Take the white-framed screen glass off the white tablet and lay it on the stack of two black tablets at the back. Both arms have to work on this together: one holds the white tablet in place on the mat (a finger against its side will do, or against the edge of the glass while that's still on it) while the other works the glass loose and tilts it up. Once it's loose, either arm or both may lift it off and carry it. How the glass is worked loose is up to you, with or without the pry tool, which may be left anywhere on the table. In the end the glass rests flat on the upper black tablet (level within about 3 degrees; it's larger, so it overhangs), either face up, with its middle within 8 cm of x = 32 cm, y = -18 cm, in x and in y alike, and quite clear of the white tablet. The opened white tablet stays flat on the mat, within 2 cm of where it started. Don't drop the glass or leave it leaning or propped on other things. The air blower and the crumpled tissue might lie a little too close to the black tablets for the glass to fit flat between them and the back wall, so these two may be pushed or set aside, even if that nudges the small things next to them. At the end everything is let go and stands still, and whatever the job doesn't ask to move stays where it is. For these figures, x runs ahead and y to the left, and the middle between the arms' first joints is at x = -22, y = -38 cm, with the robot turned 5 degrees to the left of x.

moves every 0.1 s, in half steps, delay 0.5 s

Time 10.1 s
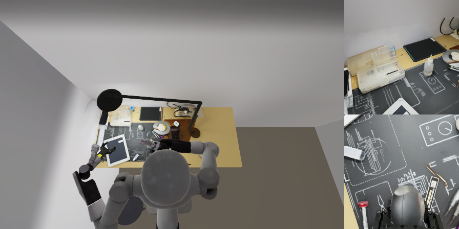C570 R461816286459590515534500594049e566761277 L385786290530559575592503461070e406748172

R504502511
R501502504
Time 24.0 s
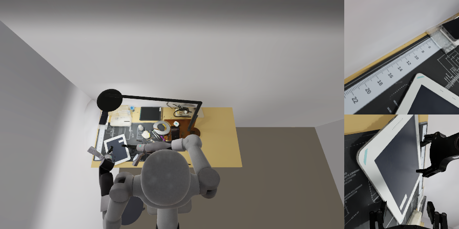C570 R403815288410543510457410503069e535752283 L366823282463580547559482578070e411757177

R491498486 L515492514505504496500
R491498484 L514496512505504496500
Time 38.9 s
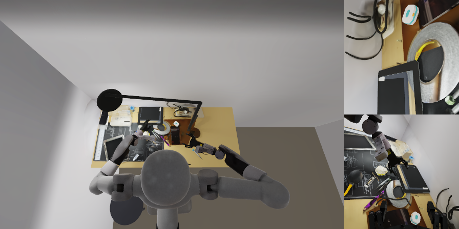C570 R527765296414527543531459586070e622695222 L453814342541558571498578437069e387761227

L511436461
L507452470
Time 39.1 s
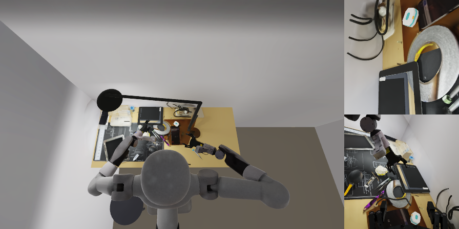C570 R527765296414527543531459586070e622695222 L453812339541558571499578437069e386759226

L504468480
L501486489
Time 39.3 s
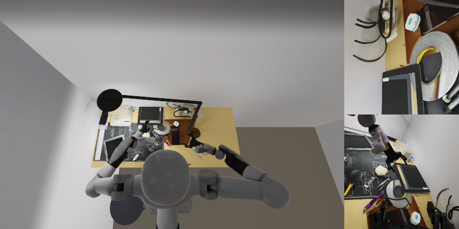C570 R527765296414527543531459586070e622695222 L453806336541558571499578437069e384757224

L499496496
hold
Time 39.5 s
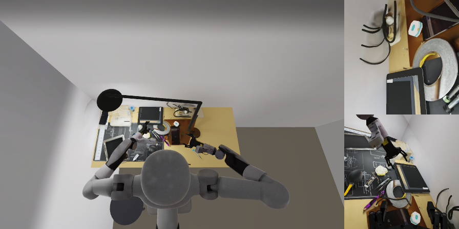C570 R527765296414527543531459586070e622695222 L455799333541558571499578437069e381754222

hold
hold
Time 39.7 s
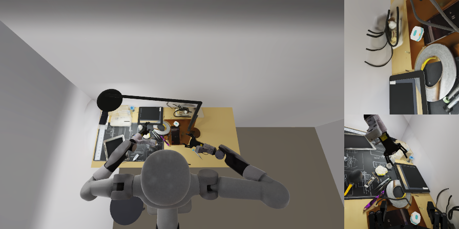C570 R527765296414527543531459586070e622695222 L455795330541557571499578438069e380752221

hold
hold
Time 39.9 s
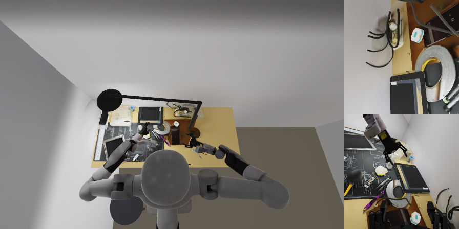C570 R527765296414527543531459586070e622695222 L456794329541557571498578438069e379751221

hold
hold
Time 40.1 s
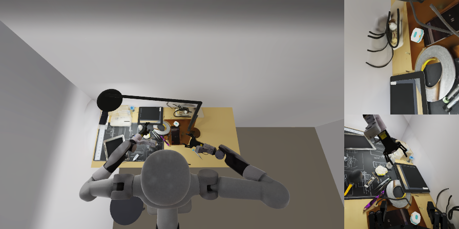C570 R527765296414527543531459586070e622695222 L456794329541558571498578438069e379751221

hold
hold
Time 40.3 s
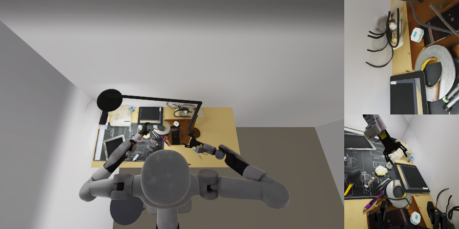C570 R527765296414527543531459586070e622695222 L455794329541558571498578438069e379751220

hold
hold
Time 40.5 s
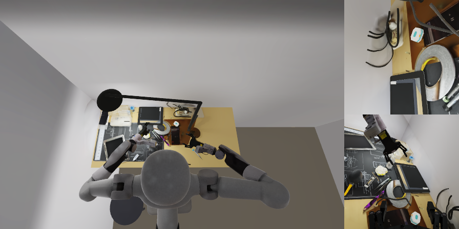C570 R527765296414527543531459586070e622695222 L455794329541558571498578438069e379751220

hold
hold
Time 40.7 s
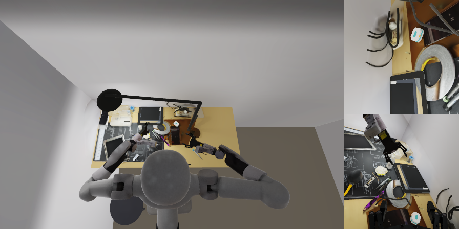C570 R527765296414527543531459586070e622695222 L455794329541558571498578438069e379751220

hold
hold
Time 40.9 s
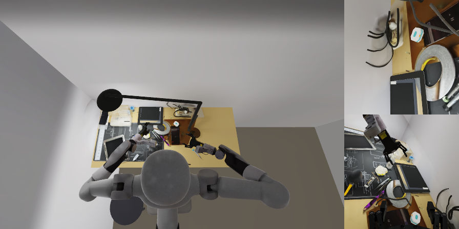C570 R527765296414527543531459586070e622695222 L455794329541558571498578438069e379751220

done
